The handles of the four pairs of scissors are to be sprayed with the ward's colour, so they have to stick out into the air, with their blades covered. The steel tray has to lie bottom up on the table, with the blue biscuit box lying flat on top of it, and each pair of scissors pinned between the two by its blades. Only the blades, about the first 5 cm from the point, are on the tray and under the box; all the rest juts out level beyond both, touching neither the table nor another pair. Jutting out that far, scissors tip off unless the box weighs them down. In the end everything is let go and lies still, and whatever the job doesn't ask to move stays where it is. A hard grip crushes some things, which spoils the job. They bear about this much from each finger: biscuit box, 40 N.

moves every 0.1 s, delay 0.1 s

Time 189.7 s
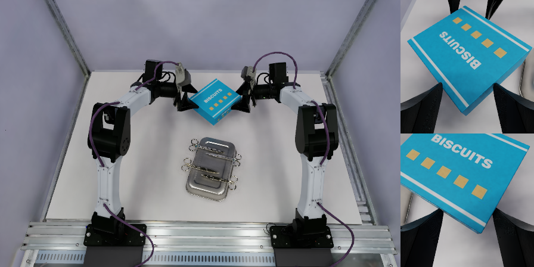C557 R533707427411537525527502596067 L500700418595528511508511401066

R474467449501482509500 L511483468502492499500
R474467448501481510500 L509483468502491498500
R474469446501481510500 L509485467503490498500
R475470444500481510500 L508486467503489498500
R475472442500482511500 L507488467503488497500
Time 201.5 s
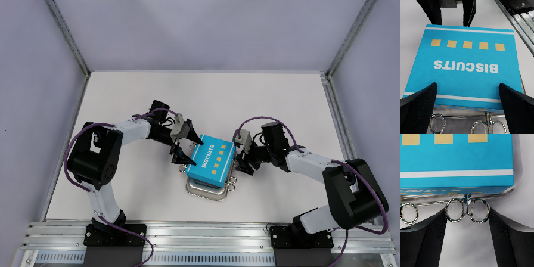C557 R537722367433567532541498591055 L500706362594521472471503404081

R517506476497494501500 L497509497498499504500
R517508474496495501500 L497509497498499504500
R516509474495495501500 L496509497498499504500
R511509474495495501500 L496510497498499505500
R509509478496496501500 L497509497498499504500
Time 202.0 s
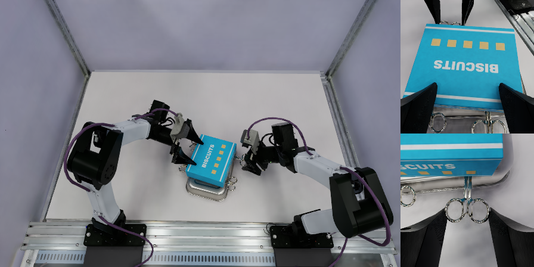C557 R542721367432565533541496591054 L500706362594521472471503404081

R507509480497497501500 L497509497498499504500
R507508483497498501500 L497509498498499504500
R508507485498498500500 L497509498498499504500
R508507487 L497508498498499504500
R507507486 L497508498498499504500
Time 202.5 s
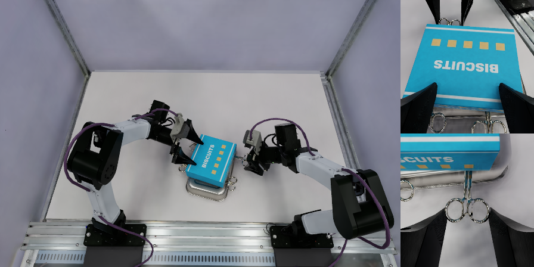C557 R544721367432565534540495591054 L500706362594521472471503404081

R506507486 L497508498498499504500
R505507486 L497508498498499504500
R505507485497499500500 L497508498498499504500
R505507485497499500500 L497508498498499504500
R505507485497499500500 L497508498498499504500
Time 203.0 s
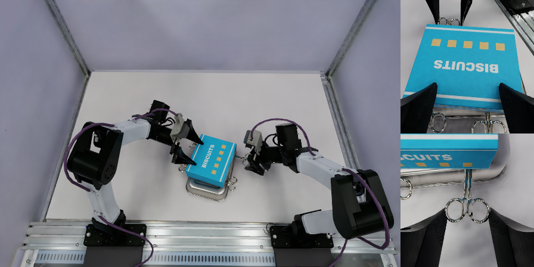C557 R545721367432565534540494591054 L500706362594521472471503404081

R504507486497499500500 L497508498498499504500
R502508487496498500500 L497508498498499504500
R500508488496498500500 L497508498498499504500
R499508489495499500500 L497508498498499504500
R499507490495499500500 L497508498499499504500
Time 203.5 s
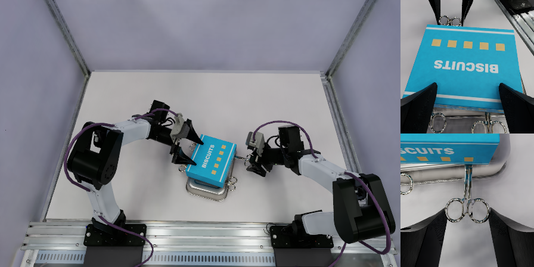C557 R546721366432564535540492591054 L500706362594521472471503404081

R499505492496499500500 L497508498499499504500
R500504495497500500500 L497508498498499504500
R500503496 L497508498498499504500
R500503497 L497508498499499504500
R500502499 L497508498499499504500
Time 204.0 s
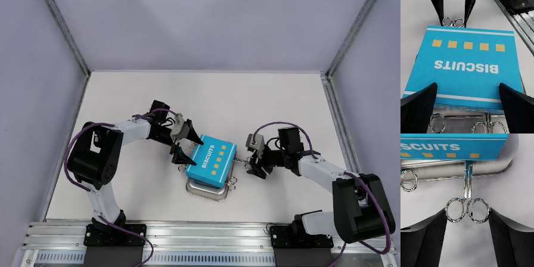C557 R546722364432565533540495592054 L500706362594521472471503404081

L497508498499499504500
L497508498499499504500
L497508498499499504500
L497508498499499504500
L497508498498499504500
L497508498498499504500
L497508498499499504500
R500499502 L497508498499499504500
R500499502 L497508498499499504500
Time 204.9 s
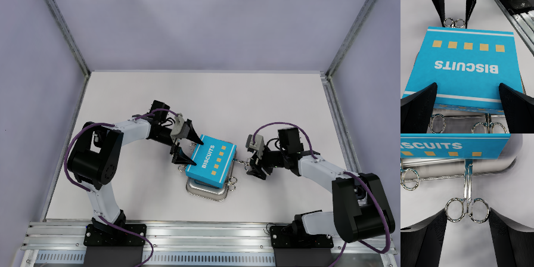C557 R546723363432566532539496592054 L500707362594521472471502404081

R500499502 L497508498499499504500
R501501501 L497508498499499504500
R503503501 L497508498499499504500
R505505500 L497508498498499504500
R506508499 L497508498499499504500
R505507499501500500519 L497508498499499504500
R504505500501500499519 L497508498499499504500
R503502502502499499516 L497508498498499504500
R502499503503499499500 L497508498498499504500
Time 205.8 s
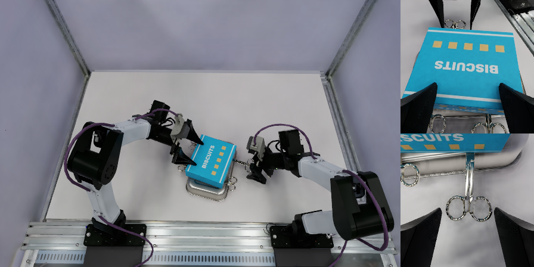C557 R547725362431566531540499592072 L500707362594521472471503404081

R502499503503499499500 L496508498499499504500
R502499504503499500500 L497508498499499504500
R502499504 L497508498498499504500
R501499503 L497508498498499504500
R499499502 L497508498498499504500
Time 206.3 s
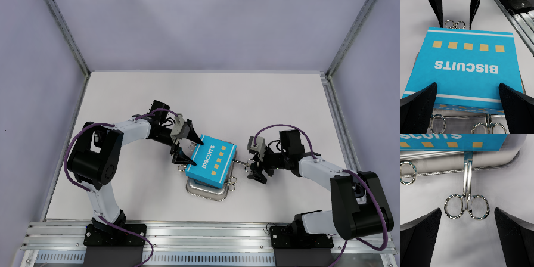C557 R548725363432566532540497592073 L500707362594521472471503404081

R498487505507500501500 L497508498499499504500
R498475508512500502500 L497508498498499504500
R498465511516500503500 L497508498498499504500
R498461512518500503500 L497508498499499504500
R491471501511499502500 L497508498499499504500
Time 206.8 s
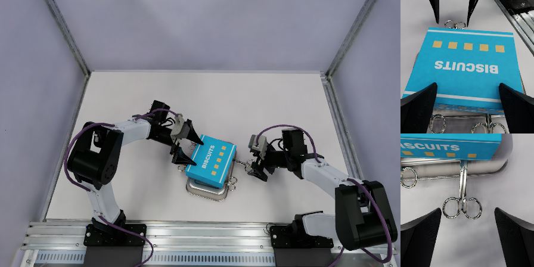C557 R547719365431561538540488591073 L500707362594521472471503404081

R485481490505499501500 L497508498498499504500
R476490478500498501500 L497508498499499504500
R471497469497499500500 L497508498499499504500
R477502473495502500500 L497508498499499504500
R477503477496504501500 L497508498499499504500
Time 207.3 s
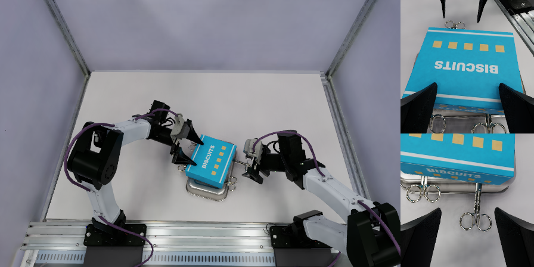C557 R539712358426557536532482593073 L500707362594521472471503404081

R476502481497506502500 L497508498499499504500
R480501486498506502500 L497508498499499504500
R479499492499506503500 L497508498498499504500
R479497499500508504500 L497508498498499504500
R482506501497508500500 L497508498499499504500
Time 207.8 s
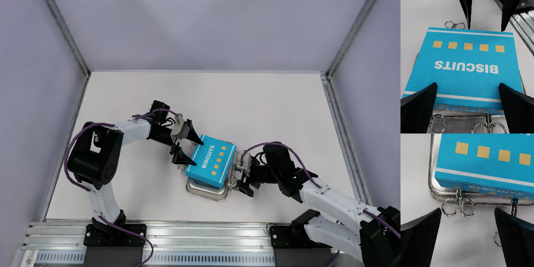C557 R530714348425558532530487595073 L500707362594521472471503404081

R485514501493506497500 L497508498499499504500
R494518504492507495500 L497508498499499504500
R498516505493506495500 L497508498499499504500
R496505505497504498500 L496508498499499504500
R496499506499504500500 L496508498498499504500
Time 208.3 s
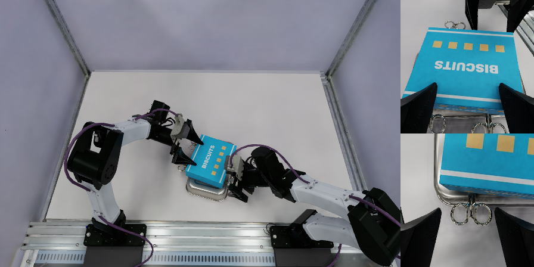C557 R527723345429566526531496595073 L500707362594521472471503404081

R495494507501504501494 L497508498498499504500
R494492508502503502494 L497508498498499504500
R494492508502503502488 L497508498498499504500
R494492508502503502488 L497508498498499504500
R494492508502503502488 L497508498498499504500
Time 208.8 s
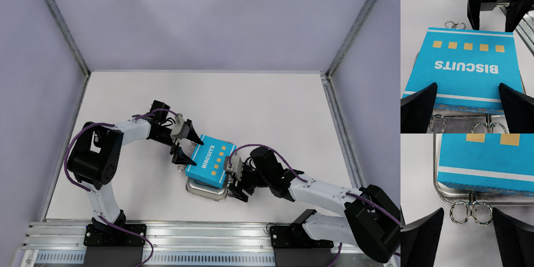C557 R528724344430567524531497595062 L500707362594521472471503404081

R494491508502503502488 L497508498498499504500
R495492508502503502488 L497508498499499504500
R495492507503502501489 L497508498499499504500
R496493507503502501494 L497508498499499504500
R496493507503501501494 L497508498498499504500
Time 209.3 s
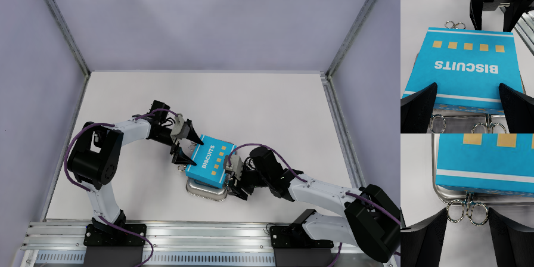C557 R527724344431568526533498594054 L500707362594521472471503404081

R496493506503500502494 L497508498498499504500
R497493506503500502504 L497508498499499504500
R502494502502500502500 L497508498499499504500
R507494499502499502500 L497508498499499504500
R514496496 L497508498498499504500
R519497493 L497508498498499504500
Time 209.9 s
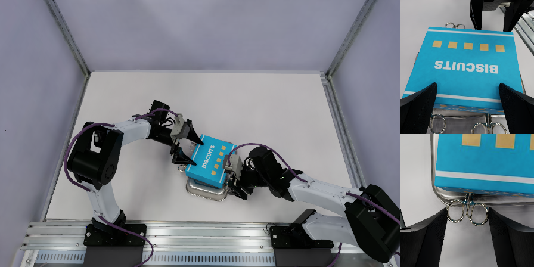C557 R527723345431567526534497594054 L500707362594521472471503404081

R518502492 L497508498498499504500
R520508489 L497509497498499505500
R520513487498498498500 L497509497498499505500
R521514486497498497500 L497509497498499505500
R520515485497498497500 L497509497498499505500
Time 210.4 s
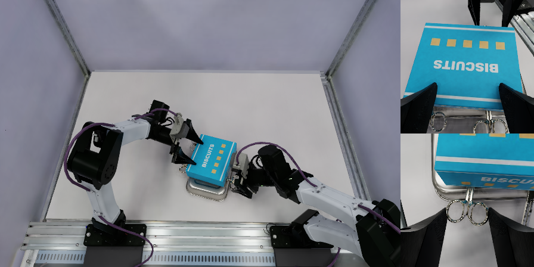C557 R531719345428564529534496594054 L500706363594521472471503404081

R518516485496498497500 L497509497498499505500
R518516485497498497500 L497509497498499505500
R517516485496498497500 L497509497498499505500
R516516485496497498500 L497509497498499505500
R513516484496497498500 L497509497498499505500
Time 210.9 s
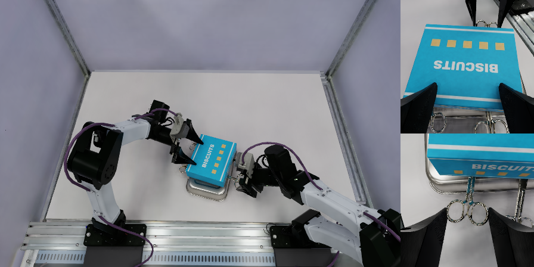C557 R535718347429563532536493593054 L500706363594521472471503404081

R510517482495496498500 L497509497498499505500
R508518481495496498500 L497509497498499505500
R508518481494496498500 L497509498498499505500
R508518481494497498500 L497509498498499505500
R508518481494497498500 L497509497498499505500
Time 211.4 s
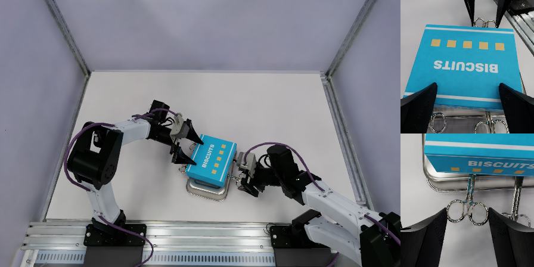C557 R536718347429562533536492593054 L500706362594521472471503404081

R507517482493497498500 L497509498498499505500
R505515485493497497500 L497509498498499505500
R504512488494498497500 L497509498498498505500
R503511489494499497500 L497509498498498505500
R503509491495500498500 L496509498498499505500
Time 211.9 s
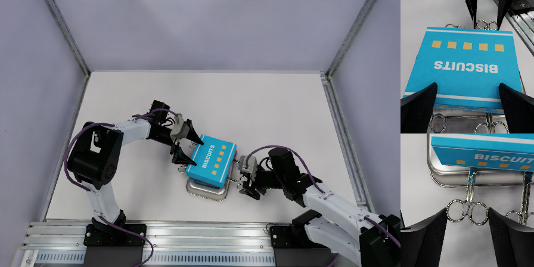C557 R537720344429563530534493594054 L500706362594521472471503404081

R503506494496500498500 L496508498498498505500
R502504497 L496508498498498505500
L496508499498498505500
L496508499498498505500
L496508499498498505500
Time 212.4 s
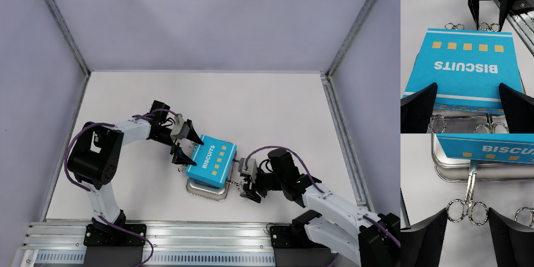C557 R538723342429565527533497594054 L501706362594521472471503404081

L496508499498498505500
L496508499498498505500
L496508499499498505500
R500499502 L496508499498498505500
R500499502 L496508499498498505500
R500499502 L496508499498498505500
R500498502 L496508499498498505500
R501499501 L496508499498498505500
R502500501 L496508499498498505500
R503501501 L496508499499498505500
R503502500 L496508499498498505500
R503502499501500500520 L496508499498498505500
R502502499501501500520 L496508499499498505500
R502501500501501500516 L496508499498498505500
R500498503503501501500 L496508499499498505500
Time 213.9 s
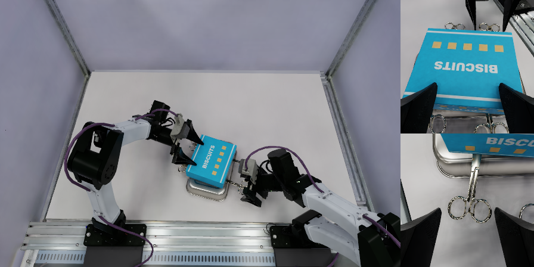C557 R539724341430567525533499594073 L501706362594521472471503404081

R499497505504501502500 L496508499498498505500
R498497506505501502500 L496508499498498505500
R498497506505500502500 L496508499499498505500
R498496507504500502500 L496508499499498505500
R498496507503500502500 L496508499499498505500
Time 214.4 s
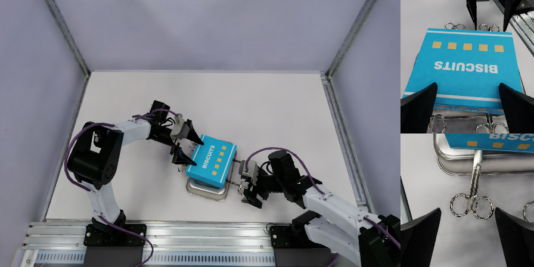C557 R539724340431567526533498594073 L501706362594521472471503404081

R496485509508500504500 L498502499500499502500
R495476510512500506500 L500496500501500500500
R494469510515500508500 L500489500504500499500
R495468510516500508500 L500483500506500498500
R498466504510501507510 L500476500508499497500
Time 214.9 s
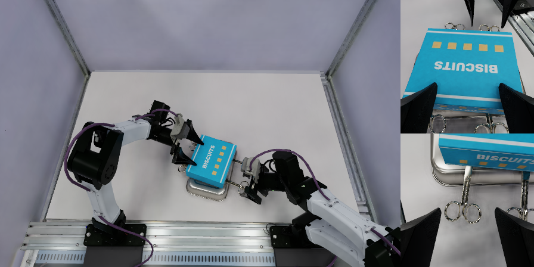C557 R538717344426558535534488593073 L501706362594521472471503404081

R501463498505501507510 L500469500511499496500
R502472496501501505507 L501470500509500496500
R502468497499502510500 L503467502510501494500
R500467498498501515500 L504463502510502491500
R490470508497501518500 L499463506510502493494
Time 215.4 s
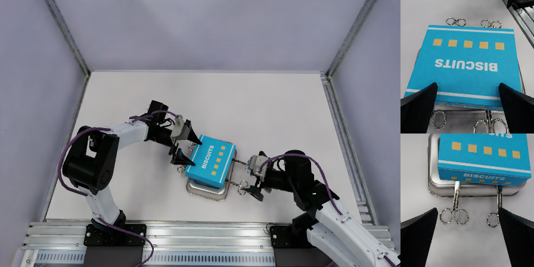C557 R539705346423546544539479590083 L499706362593527476474505404081

R477474517498499518500 L493463510509502494494
R468478523500498517500 L490464512509502495494
R464484528500498515500 L489470522510501500500
R463482532503498515500 L490479527509500504500
R470481527505499512500 L496481523508501503500
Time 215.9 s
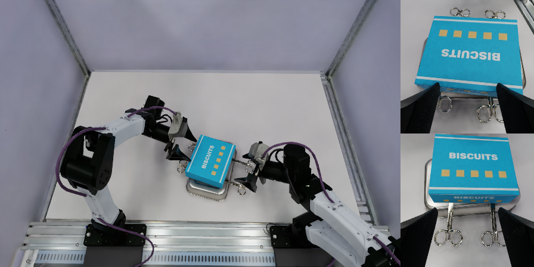C557 R532701353417535544543490590083 L494705366591536479475507404075

R472481526506500511500 L498486525509501505500
R473478524507500511500 L500489528509501507500
R478479520506500509500 L504484526509501503500
R485485515503501506500 L508487525509502502500
R490483511503501505500 L510487521509502501500
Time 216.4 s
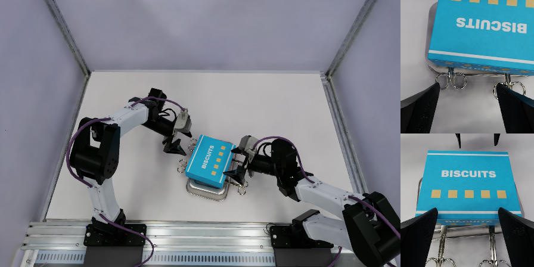C557 R525704360414530542542494590083 L490711373582554481475504403075

R492485509502500504500 L514486523509503500500
R492490507 L516483521509503499500
R493493506500499501500 L519480517508503496500
R493493505500499501500 L521478513508503493500
R493493505 L522477512507503491500
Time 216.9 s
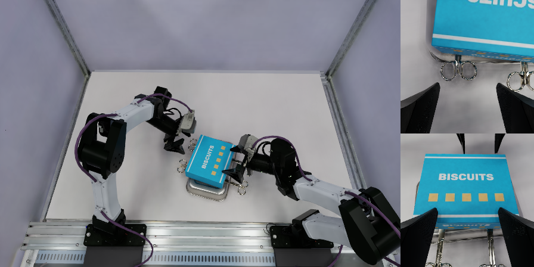C557 R524704361414529543543494590083 L489717377573565481473503404075

R493494504499499501500 L523477512507502490500
R493495504 L524477514507502489500
R493494504499499501500 L525476515508502489500
R493493504 L525474514507502488500
R493493503 L524472514507502488500
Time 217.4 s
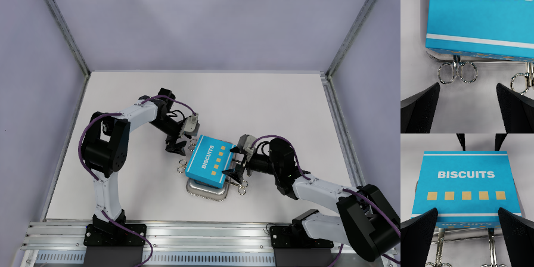C557 R524705361415530542543495590083 L489720377570568481472502404075

R494493503 L523469514507501487500
R494492503 L522468514507501487500
R494492503 L522467514507501486500
R494492503 L522467513506502486500
R494492503 L521468511506502487500
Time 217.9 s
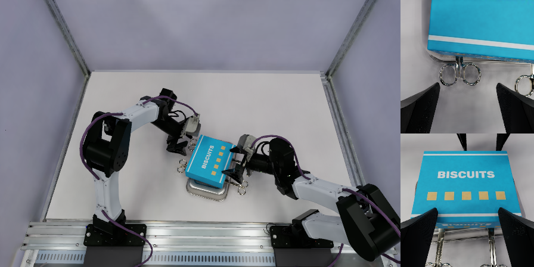C557 R524705361415530542543496590083 L490721379570569482472503404075

R494493503 L518472506504502488500
R496495501 L514479499501502489500
R498499500 L510483495499502491500
L507485496499502493500
L504489497500501495500
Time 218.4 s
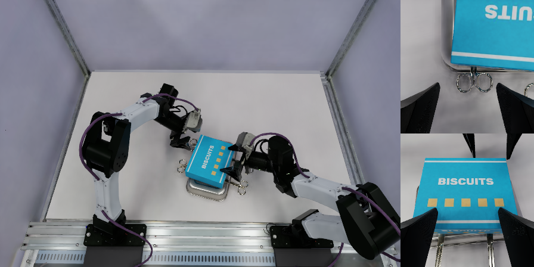C557 R522703362414529542542496590083 L495716382575564484472510405075

L502494498
L500499498
L498502499
L498504499
L498505499
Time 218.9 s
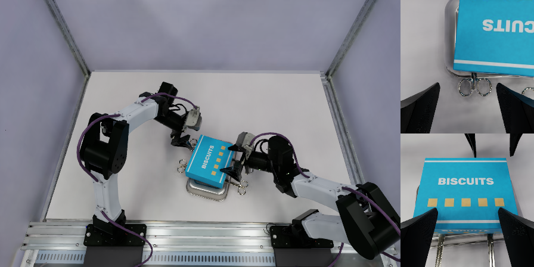C557 R522703362414529542542496590083 L496713381578561484471512405075

L498505499
L498505499
L498504499
L498504499
L498504499
L498504499
L498503499
L498503500
L499501501
L499501501
hold
R500504500498500499500 L500516498496498502500
R500509499497500498500 L501530495493495504500
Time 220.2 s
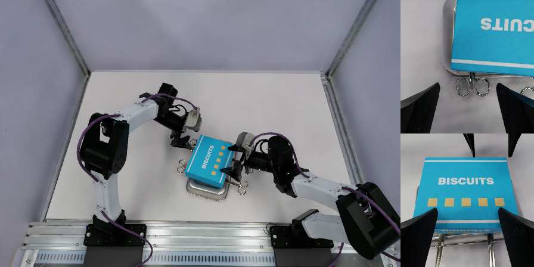C557 R522703362414529542542496590083 L496714381578561484471511405075

R500510499497500498500 L501534494492495504500
R501511499497500498500 L502532495492496504500
R501510499497500498500 L503526497494499503500
R501510499497500498500 L502519498495500503500
R501512499497500498500 L500516497496500503500
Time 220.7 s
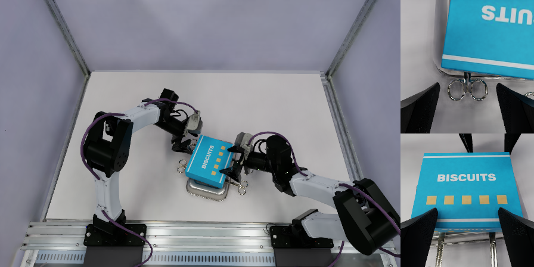C557 R522706362414532540542498591083 L496720379577561483475504403075

R502512498497500498500 L501512497497500502494
R503511498497501498500 L501510498497500502494
R504511497496501498500 L501510498497500502488
R504511497496501498500 L501510497497500502488
R504511497497501497500 L501509498497500502488
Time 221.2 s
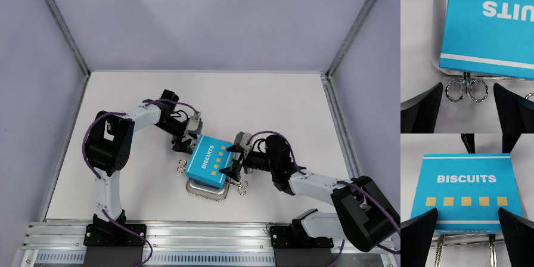C557 R521706362414531540541498591083 L496722379577561482475503403064

R504511497497501498500 L501505499499500501488
R504511497497501498500 L500502499499500501488
R504510497497501498500 L500500500500500501489
R504510497497501498500 L500500500500500501494
R504510497497501498500 L500500500500500500494
